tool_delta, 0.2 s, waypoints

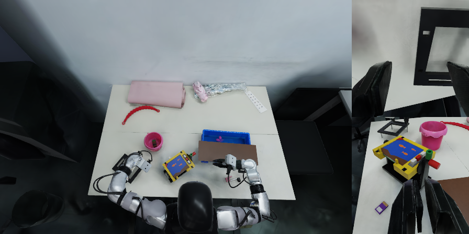R 194 949 230, -92 34 18, 19 0 98, 10. L -242 1053 265, -18 98 13, -55 1 -83, 61. Camera 1146, -1 88 47, 100 1 0

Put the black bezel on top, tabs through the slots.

R500500500500500500501 L489506505499497501501
